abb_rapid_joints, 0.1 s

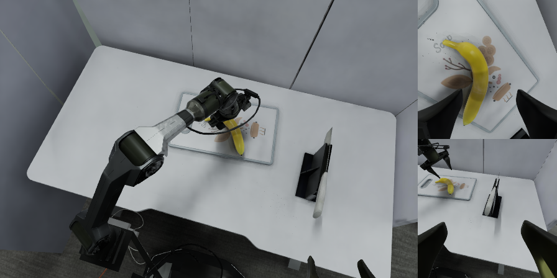R joints 10 0 -30 3 63 -6, 101 -278 253, 86 19 -48, 23 -97 3, 100. L joints -29 129 -114 1 61 -82, 463 43 107, 26 -14 -96, 75 -60 29, 74. Camera 23 -11 945, 37 11 -92, 29 -96 0
T_ROB_R: MoveAbsJ [9.5,-0.3,-29.6,3.0,63.4,-6.1], vmax, fine, tool0;
T_ROB_R: g_MoveTo 99.8;
T_ROB_L: MoveAbsJ [-29.5,129.5,-114.4,0.8,60.9,-81.5], vmax, fine, tool0;
T_ROB_L: g_MoveTo 74.3;

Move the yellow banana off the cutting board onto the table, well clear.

T_ROB_L: g_MoveTo 73.1;
